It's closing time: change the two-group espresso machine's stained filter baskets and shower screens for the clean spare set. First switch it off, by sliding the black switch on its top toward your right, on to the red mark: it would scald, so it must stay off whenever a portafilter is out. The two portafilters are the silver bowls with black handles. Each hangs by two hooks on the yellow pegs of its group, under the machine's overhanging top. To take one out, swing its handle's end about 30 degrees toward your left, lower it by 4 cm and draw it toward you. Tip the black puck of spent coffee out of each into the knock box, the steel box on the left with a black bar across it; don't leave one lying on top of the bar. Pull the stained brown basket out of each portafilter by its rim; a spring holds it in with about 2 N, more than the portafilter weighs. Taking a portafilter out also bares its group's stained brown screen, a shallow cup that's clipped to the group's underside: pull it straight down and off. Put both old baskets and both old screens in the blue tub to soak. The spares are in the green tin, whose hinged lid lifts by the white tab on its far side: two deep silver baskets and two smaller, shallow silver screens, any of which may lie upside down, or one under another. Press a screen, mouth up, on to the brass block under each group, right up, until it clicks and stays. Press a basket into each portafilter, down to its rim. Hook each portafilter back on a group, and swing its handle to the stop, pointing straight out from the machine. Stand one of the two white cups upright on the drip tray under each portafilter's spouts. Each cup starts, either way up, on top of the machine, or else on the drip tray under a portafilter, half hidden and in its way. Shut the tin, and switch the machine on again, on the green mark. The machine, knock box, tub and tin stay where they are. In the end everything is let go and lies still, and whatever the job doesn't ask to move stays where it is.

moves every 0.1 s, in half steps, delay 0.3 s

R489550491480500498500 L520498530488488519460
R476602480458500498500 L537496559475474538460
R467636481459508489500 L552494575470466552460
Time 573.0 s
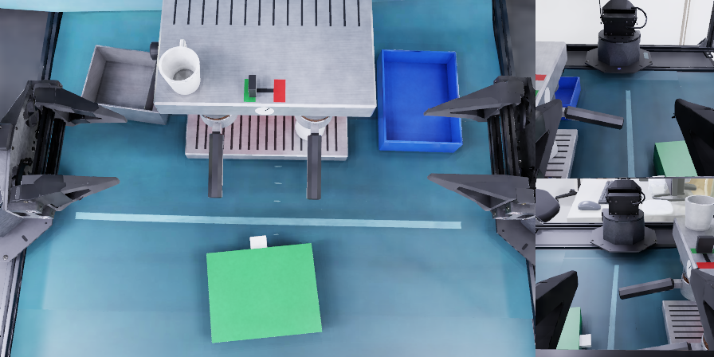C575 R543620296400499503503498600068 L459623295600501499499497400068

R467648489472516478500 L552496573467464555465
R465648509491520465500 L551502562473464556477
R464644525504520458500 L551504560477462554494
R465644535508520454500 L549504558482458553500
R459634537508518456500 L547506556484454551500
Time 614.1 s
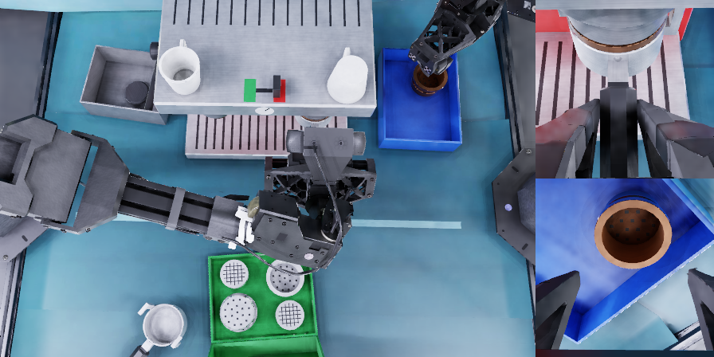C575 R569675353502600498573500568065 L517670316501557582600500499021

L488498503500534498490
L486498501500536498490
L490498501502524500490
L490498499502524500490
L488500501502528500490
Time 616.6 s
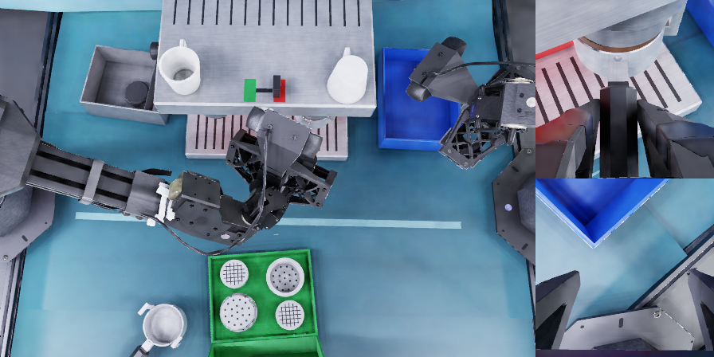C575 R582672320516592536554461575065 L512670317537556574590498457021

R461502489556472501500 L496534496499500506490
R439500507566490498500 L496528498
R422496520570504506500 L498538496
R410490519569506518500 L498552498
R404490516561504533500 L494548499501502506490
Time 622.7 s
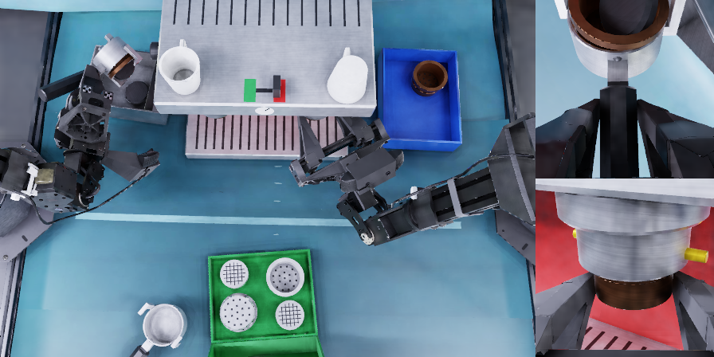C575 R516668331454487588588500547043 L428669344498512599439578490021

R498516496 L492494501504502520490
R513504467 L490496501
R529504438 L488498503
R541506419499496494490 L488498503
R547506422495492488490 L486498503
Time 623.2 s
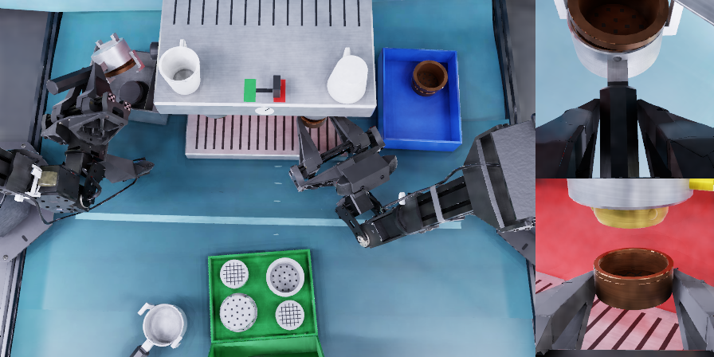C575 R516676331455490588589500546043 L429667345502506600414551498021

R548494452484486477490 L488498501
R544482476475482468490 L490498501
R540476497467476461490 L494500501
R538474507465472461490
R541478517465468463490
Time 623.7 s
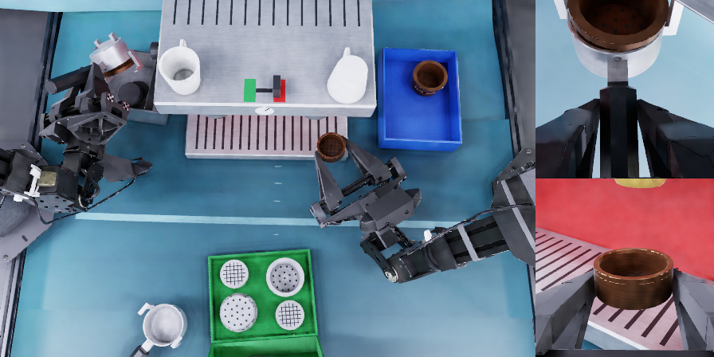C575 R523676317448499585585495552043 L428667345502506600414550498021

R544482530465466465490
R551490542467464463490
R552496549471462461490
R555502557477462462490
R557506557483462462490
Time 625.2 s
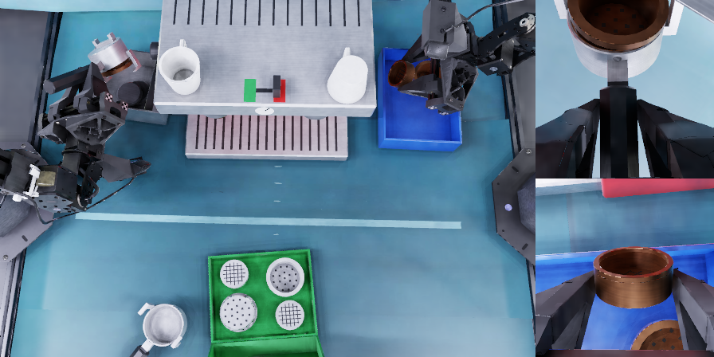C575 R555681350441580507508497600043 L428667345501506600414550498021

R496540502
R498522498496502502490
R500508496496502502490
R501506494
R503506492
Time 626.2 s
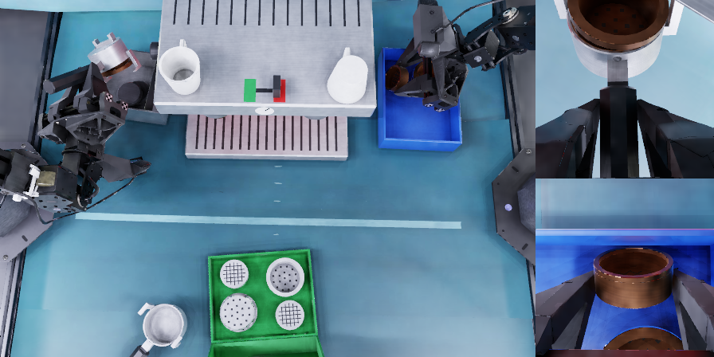C575 R555691351440580503504500600043 L428667345501506600414550498021

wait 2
R500498500500500502514 L496502500497496468490
R500498500500500502509 L494504498495492435490
R502500500498500500507 L490506497493490419490
L492506497493490415490
R516456497502502500500 L494506498491490413490
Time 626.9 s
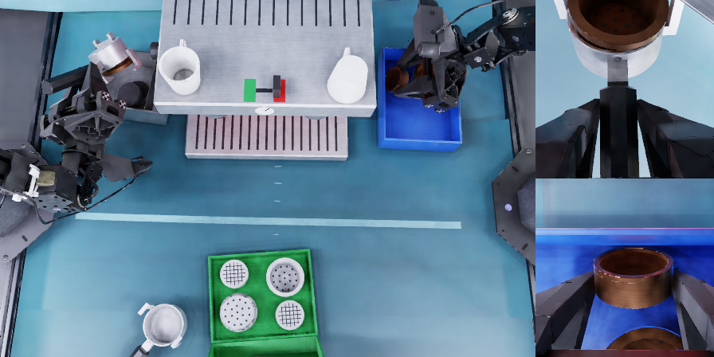C575 R555691351440580502504500600047 L428667345500506600420560497021

R532408499 L492506497491492415490
R543380490523514512517 L490508495491492415490
R544376478542522522517 L492508495493492415490
R541388469554528529510 L508510473493502419490
R537394469558530531500 L524512452494510423490
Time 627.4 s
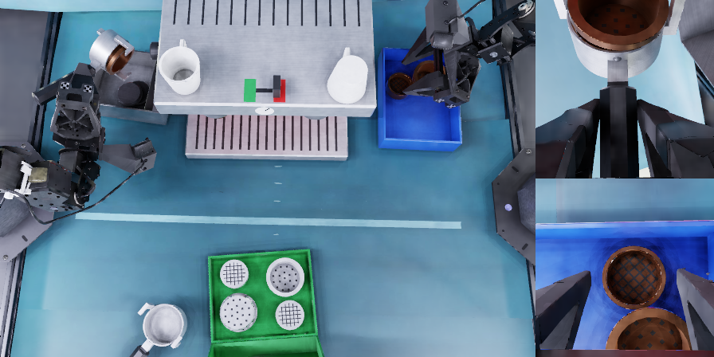C575 R559679350438578506507498600057 L426668345498513599484598487021

R537400467557530535500 L553514414500522452490
R535400467557526537500 L571518392506528478490
R535400465555522541500 L585516375505520482490
R533398463553520543500 L585518373500508476490
R497404442530504545500 L587516377491496467490
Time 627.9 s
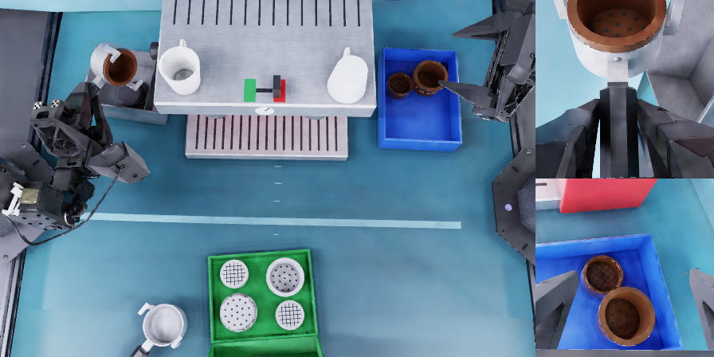C575 R567657344429553546530464588067 L430670335509514599529594484021

R460410422510484545500 L592516379483490460490
R427424414491470535500 L600514384477486460490
R441456437485476515500 L569508423484492473490
R427460434471474506500 L571508424482492474490
R412458428456482494500 L584504411477488468490
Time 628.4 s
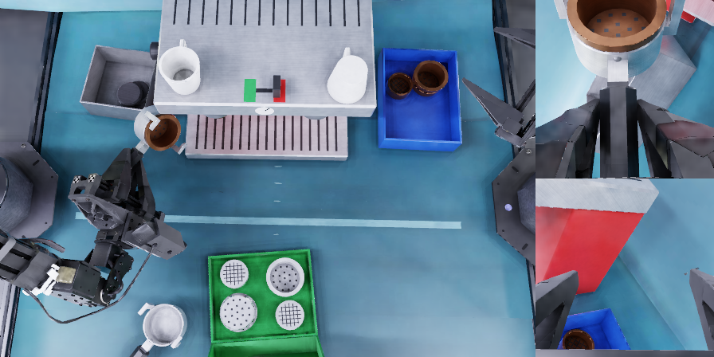C575 R565636330418512556546456577067 L451674307513516598551584479021

R391452409451482482500 L606502390469486459490
R388462404455490462500 L604474404464480455490
R393470417458500448500 L601450420460476450490
R383504432465508439500 L598426438456472448490
R374530441471510437500 L596412452456470448490
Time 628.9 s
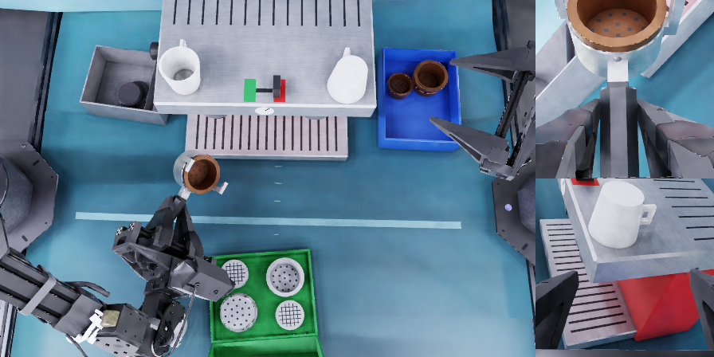C575 R549629315412528539533475591067 L467676291509528595568568474021

R366550449475510440500 L566432473471480465490
R364554452477508444500 L537456489484492481490
R361556454472506449500 L517474493493498489490
R361556456470506455500 L512476495495500492490
R361554458465502461500 L512476497497502492490
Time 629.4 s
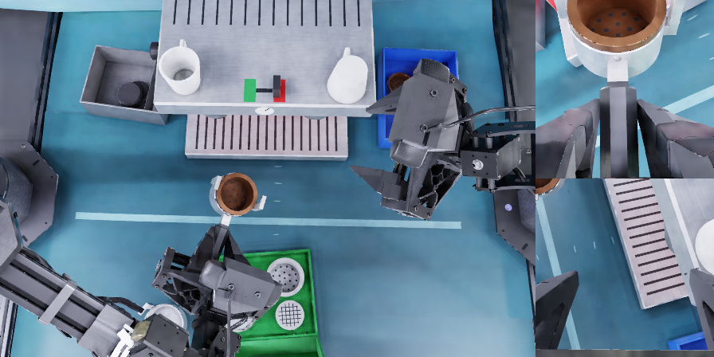C575 R521637300443576530528484595067 L483665280503550587589538475021

R361552458465500467500 L512478497497502492490
R406524474475500484500 L510480497497502494490
R455498490488500497500 L508484499499502494490
R482480496 L506490501
R490476499501498506500 L504496500
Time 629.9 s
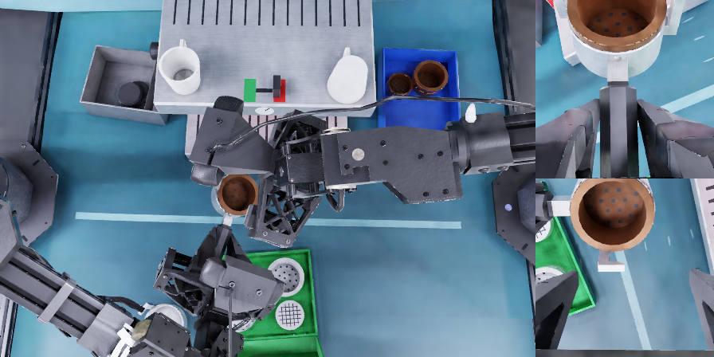C575 R495652291471595510527498596067 L484664279504551586590536475021

R492476503501498506500
R492476503501498506500
R494480503
R496484502
R498488502
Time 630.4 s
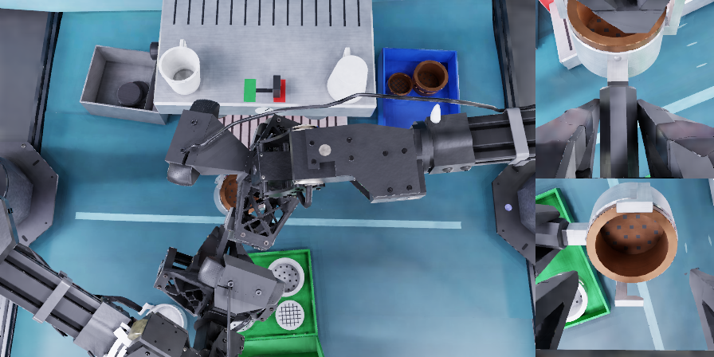C575 R493652290471595508527500596067 L485662279505551586590534474021

R500488500
R500492502
R502494500
R500494500
hold
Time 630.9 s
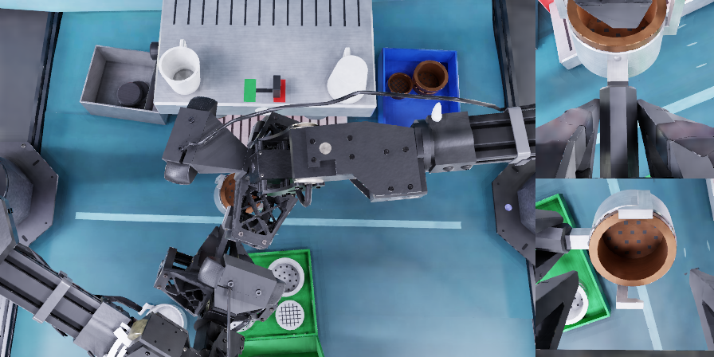C575 R492651291470595509527499596067 L485662279505551586590534474021

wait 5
R496512500
R494522501500502498500
R492528501
R490536503
R492540503
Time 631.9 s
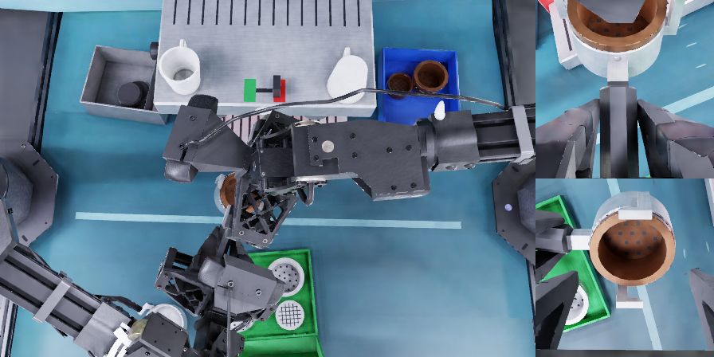C575 R492650291469595509527500596067 L485662279505551586590534474021

R494540501502502496500
R494540503
R496542504
R498542502
R500538500
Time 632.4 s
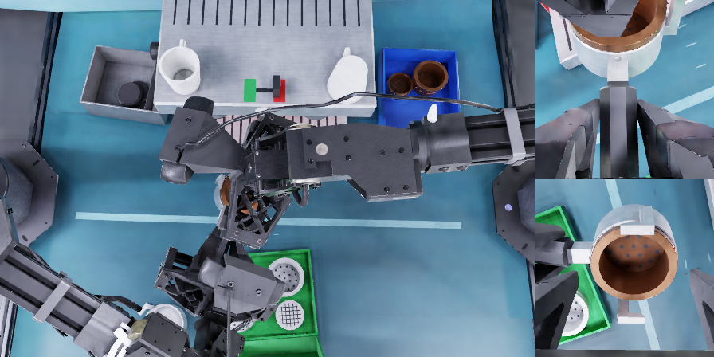C575 R490651291467594509526500596067 L485662279505551586590534474021

R500532500
R502530502
R502528502
R502524500
R502524500
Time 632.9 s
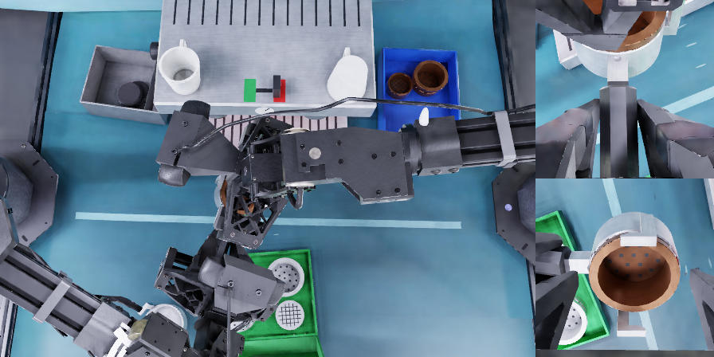C575 R489654291467594510526499596067 L485662279505551586590534474021

R502520500
R502514500
R502510498
R502502500
hold
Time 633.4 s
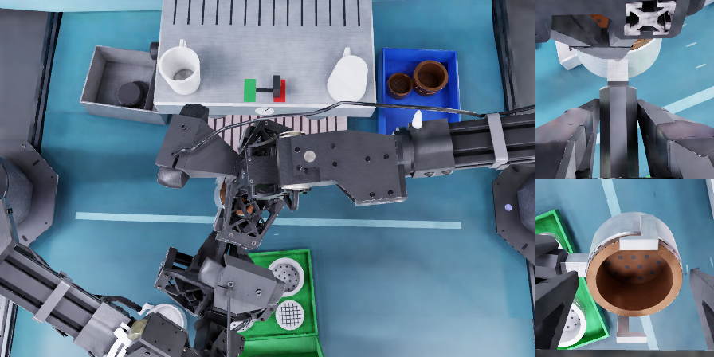C575 R489656291469595510527499596067 L485662279505551586590534474021

hold
hold
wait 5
R500498500500500502487
R500498498500500502487
R500498498500500502492
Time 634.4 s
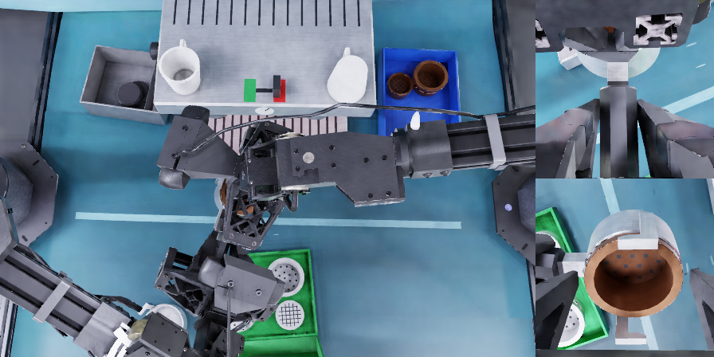C575 R489657291470595510527498596067 L485662279505551586590534474021

R500498500500500500495
R500494500500500502495
R502498500500500500495
R500496500500500500505
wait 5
R500496500
hold
R504484498500500502490
R508472497
R519436494
R529406490 L496504500
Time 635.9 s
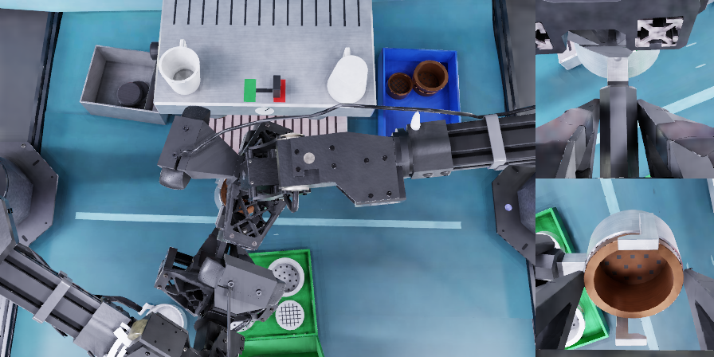C575 R490657292469595510527498596060 L485662279506551586590534474021

R554396497 L494506498
R572406504500500500490 L496504498
R606440523498500498490
R631474541498502496490
R644494556498506500490
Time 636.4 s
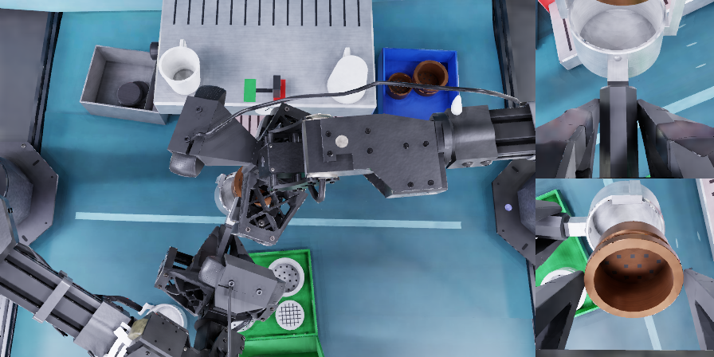C575 R498640292469595510529499596059 L485662279505552586590534474021

R645500562500510502490
R645502560499512508490 L473496506490492479490
R646506558499512510490 L447494512479482458490
R642510558501518514490 L433492512470476447490
R641518560501522516490 L427496508468476447490
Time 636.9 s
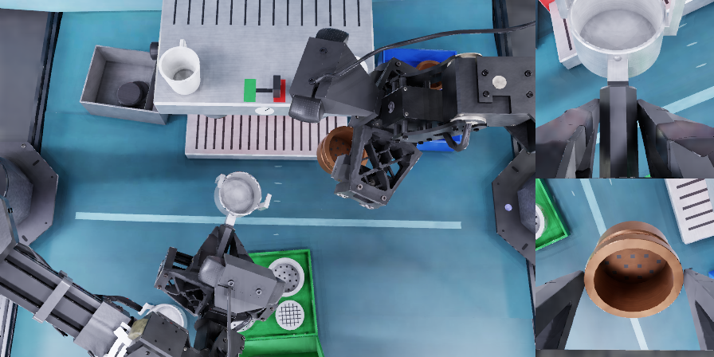C575 R526634301468594511533501594059 L484663280505552585591532475021

R611562566498528500490 L411516505472480455490
R584606573494532481490 L395534507475480462490
R556640575485530465490 L381562506491494487490
R546652574480530456490 L377584504505506508490
R542658572474532452490 L375596504520520522490
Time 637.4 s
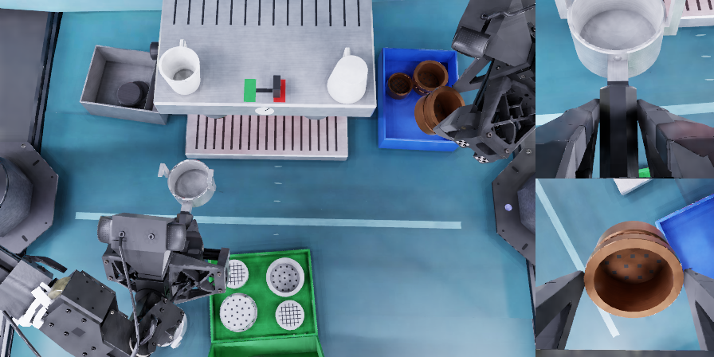C575 R555636314461591517549505587059 L469661283512565575599490493021

R542656570470530453490 L373596503526524524490
R537650557471524461490 L399590504526524522490
R532644545472520470490 L425582508525520518490
R522634520482512480490 L457572508517512513490
R514624505489504487490 L475564508511506509490
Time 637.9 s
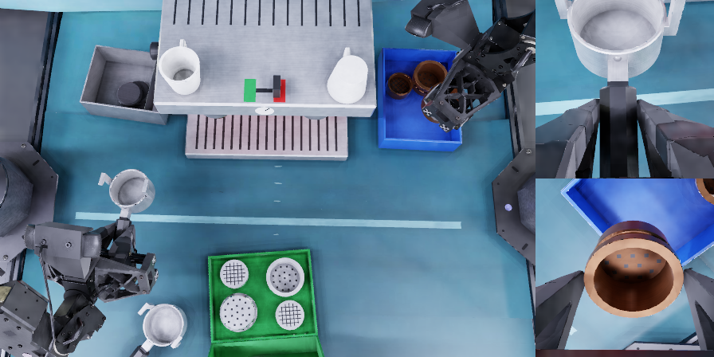C575 R566667331494600506570500571059 L441679283516560579598494484021

R508582495495500494490 L487542507505502506490
R509546493494500496490 L489524507505502506490
R509526491495498494490 L491512507505500506490
R509522491495498494490 L491510507506500504490
R509520491495498494490 L491508507506500504490
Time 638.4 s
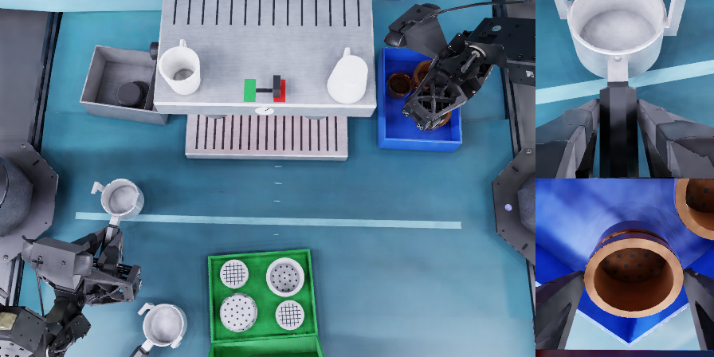C575 R568685335500600501574500567059 L437689283518556581598498479021

R509520493494498496490 L491508507506500504490
R509516493496498496490 L491506507504500504490
R504508496 L494504503
R502504498 L496504502
hold
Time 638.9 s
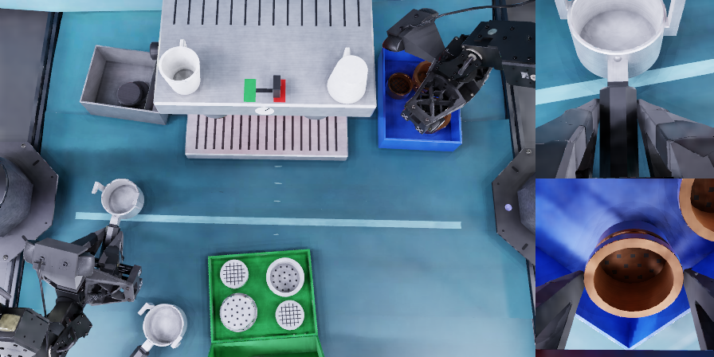C575 R569687334502600499574500568059 L436690284518555581598499479021

hold
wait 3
L500500500500500500522
L498500502500500500522
L500500500500500500519
hold
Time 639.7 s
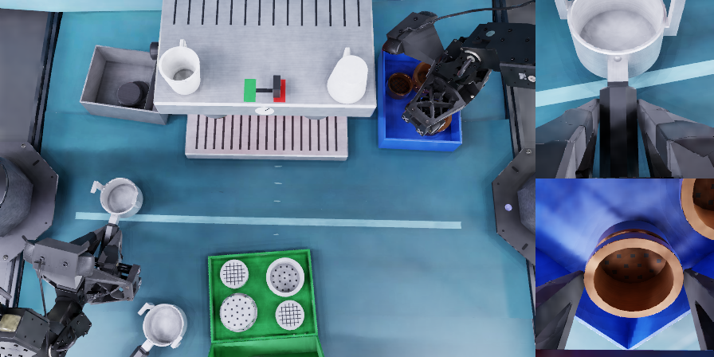C575 R569688334502600498573499568059 L436690284517555582598500479022

hold
hold
hold
L491466469490498499526
L483434440482498498526
L485408441458496492515
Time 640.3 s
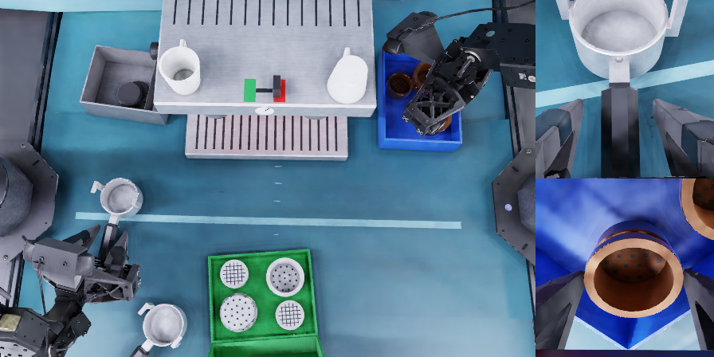C575 R569688334502600498573499568059 L436690284517555582598501479042

L487402461441494489500
L520416476435480490500
L545434486440466497500
L598470486451454506500
L632498483461452513500
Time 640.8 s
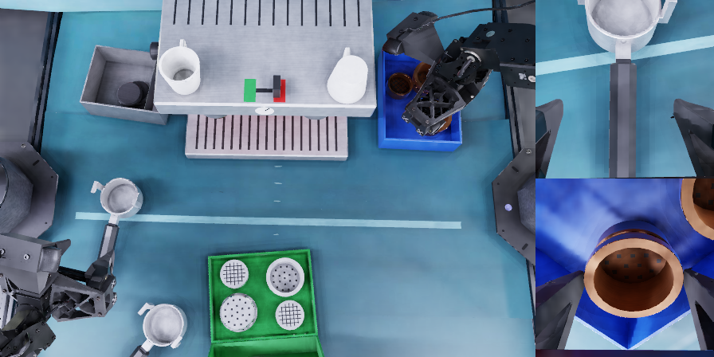C575 R569688334502600498573499568059 L433674275517576563598492483066

L654516483463458513500
L660520481463466509500
L664518482462476503500
L666516482460484497500
L666516484460490493500
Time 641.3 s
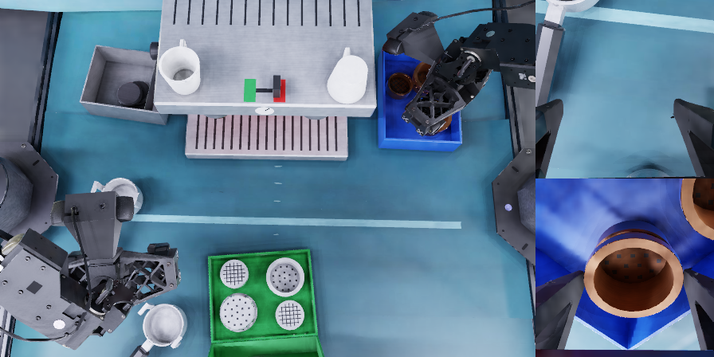C575 R569688334502600498573499568059 L457673272493592538599502514067

L668514484459494487500
L668512486459498483500
L670510486462500479500
L617500494475498482500
L564488501487496487500
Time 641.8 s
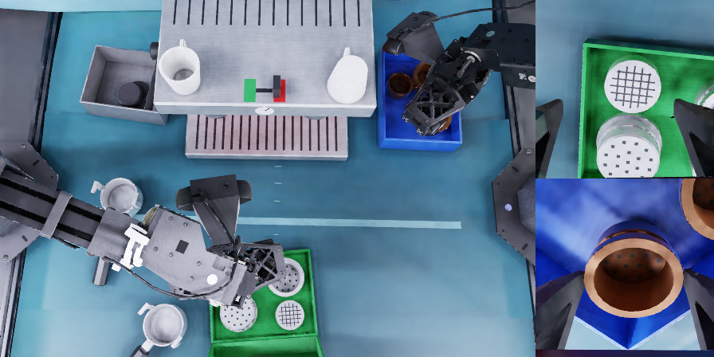C575 R569688334503600498573499568059 L490680268492599511598506518067

L530480501495498492500
L520478502497498492500
L518478502497498492500
L518480504499498492500
L514482503499498494500
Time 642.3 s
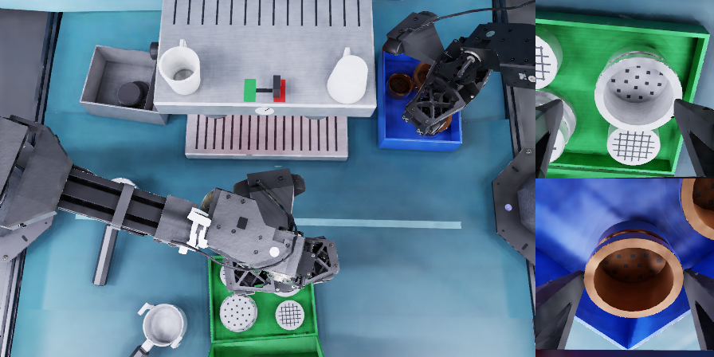C575 R569688334503600498573499568059 L503683267496600501598504517067

L512484505
L508488505
L504490502
L502490500
L502494500
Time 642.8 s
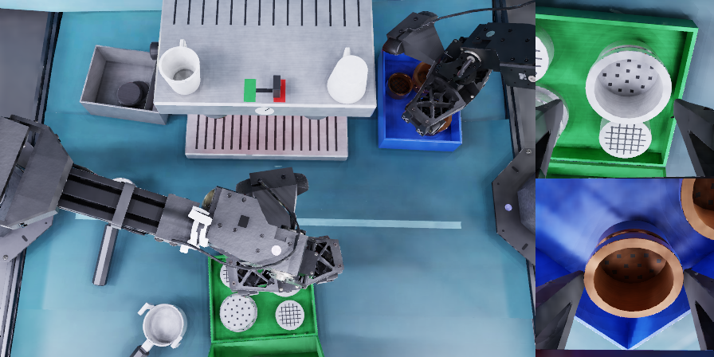C575 R569688334503600498573499568059 L504681267498600500598502518067

hold
hold
hold
hold
hold
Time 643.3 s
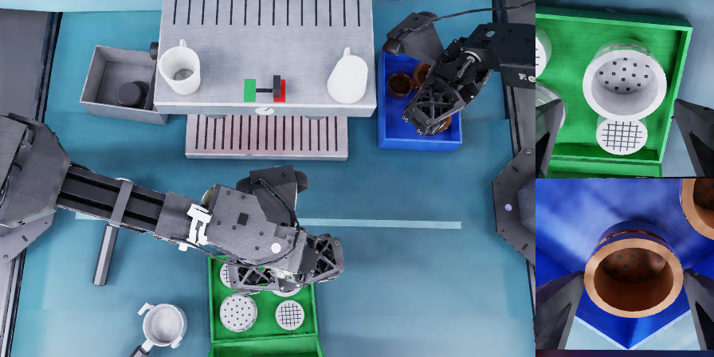C575 R569688334503600498573499568059 L505680267499600499598501518067

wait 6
L502512496
L509522493
L507522491
L501532494
L498534496
L496536498
L492538497501502506500
L488542499501500506500
L488542497501500506500
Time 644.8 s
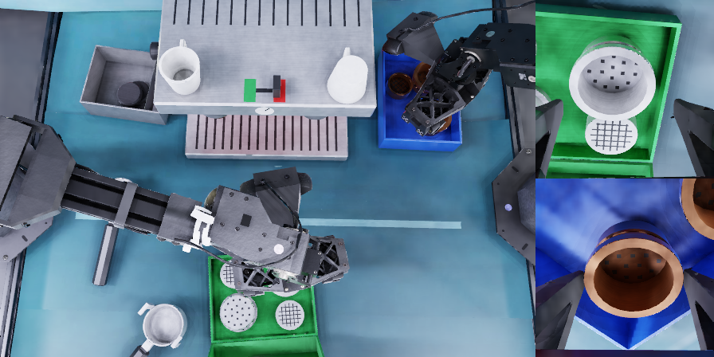C575 R569688334503600498573499568059 L507682266502600499598498518067

L488538497501500506500
L488534499501502506500
L488530499501500506500
L490526499501500506500
L488526497501502506500
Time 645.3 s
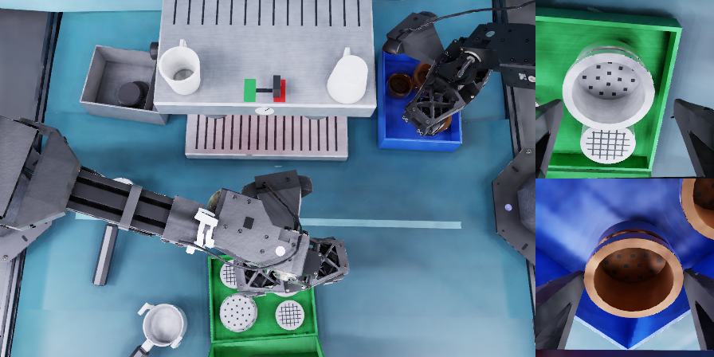C575 R569688334503600498573499568059 L508684266502600499598498518067

L488524499501502506500
L488522497501502506500
L490520499501500506500
L492512497
L496506498
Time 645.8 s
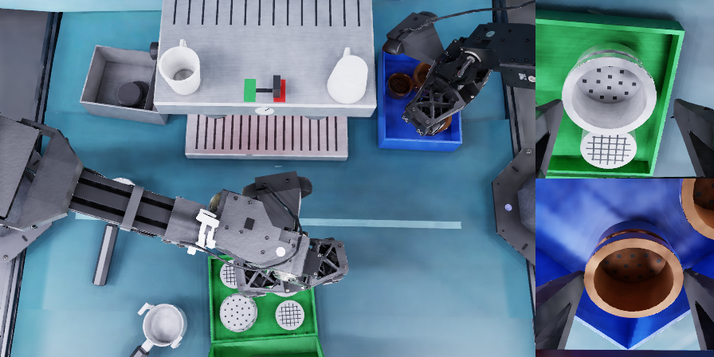C575 R569688334503600498573499568059 L507686266501600499598499518067

L496502498
L498502498
hold
hold
hold
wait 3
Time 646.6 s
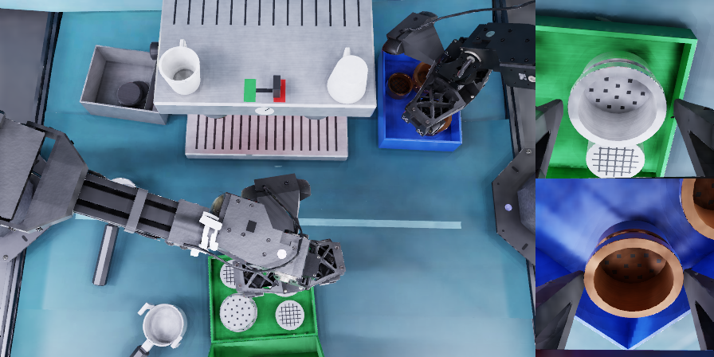C575 R569688334503600498573499568059 L506688266499600499598501518067

L502498500500500498487
L502498498500500498487
L500498498500500500492
L500498500500500500494
L502498500500500498494
L500498500500500500494
L500500498500500500504
